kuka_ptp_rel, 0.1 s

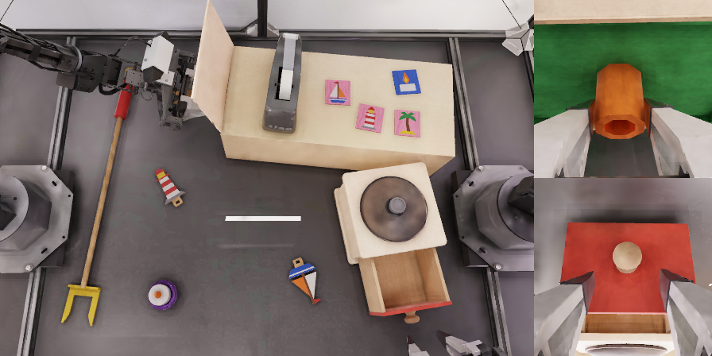R joints 61 14 21 -21 83 -31, -212 -258 104, 53 8 -84, -17 99 -1, 44. L joints 54 23 41 -106 57 152, 228 89 65, -11 -92 -37, -99 11 0, 32. Camera -161 4 795, 30 -1 -95, 0 -100 1

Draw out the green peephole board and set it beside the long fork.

R: PTP_REL {A1 0.08, A2 0.02, A3 -0.04, A4 0.04, A5 0.04, A6 0.06}
R: GRIP(44.2)
L: PTP_REL {A1 0.54, A2 -0.08, A3 0.26, A4 0.41, A5 0.24, A6 0.11}
L: GRIP(12.4)
